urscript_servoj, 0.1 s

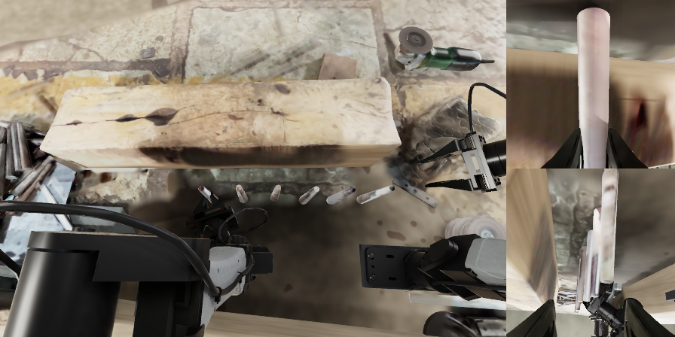R joints -33 96 51 -71 -29 36, 183 -330 61, -7 62 -78, -98 -21 -8, 45. L joints -90 126 44 -35 -50 55, 128 126 -52, 77 29 -57, -36 93 -1, 18. Camera 47 2 533, 27 3 -96, 4 -100 -2
servoj([-0.5743, 1.6802, 0.8884, -1.2416, -0.5088, 0.6370]) # right
rq_move(139) # right
servoj([-1.5769, 2.1956, 0.7609, -0.6190, -0.8717, 0.9604]) # left
rq_move(209) # left

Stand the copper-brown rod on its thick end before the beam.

servoj([-0.5599, 1.6652, 0.9148, -1.2584, -0.4794, 0.6162]) # right
rq_move(136) # right
servoj([-1.5745, 2.2170, 0.7702, -0.6348, -0.9331, 0.9719]) # left
rq_move(255) # left
